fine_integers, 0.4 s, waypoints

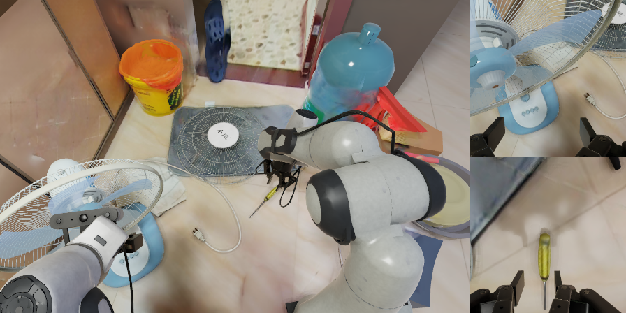R 468 -196 65, -22 22 -95, -78 -63 3, 40. L 244 286 395, 48 1 -88, -1 -100 -2, 88. Camera 19 33 1080, 51 -8 -86, -16 -99 0
46809,-19569,6545,-27031,12995,4467,4000,24422,28569,39459,-30273,232,-7684,8780

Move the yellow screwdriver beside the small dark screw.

46011,-19127,981,-26951,13125,4313,4007,24422,28570,39460,-30273,232,-7684,8780
